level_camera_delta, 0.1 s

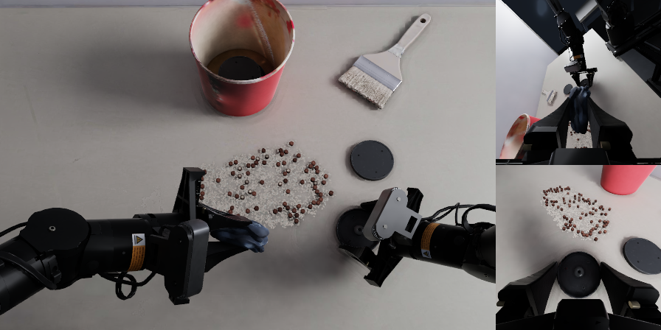R 173 838 250, -61 70 36, 50 0 87, 74. L -16 646 186, 86 48 19, -14 57 -81, 25. Camera 850, -1 92 40, 100 1 0

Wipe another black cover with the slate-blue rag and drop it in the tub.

R500485499500499500458 L503499500500500500475
